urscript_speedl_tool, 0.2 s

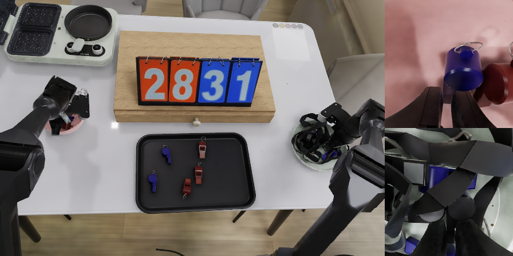R 527 842 418, -2 100 9, 81 -4 58, 6. L -341 839 476, -35 92 17, 7 21 -98, 7. Camera 869, 8 88 47, 100 -10 0

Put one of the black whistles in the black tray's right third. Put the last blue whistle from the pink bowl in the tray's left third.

speedl(in_tool([0.000, 0.000, 0.000, 0.00, 0.00, 0.00]), a=5) # right
rq_move(255) # right
speedl(in_tool([-0.001, -0.004, -0.002, 0.00, 0.00, 0.00]), a=5) # left
rq_move(255) # left
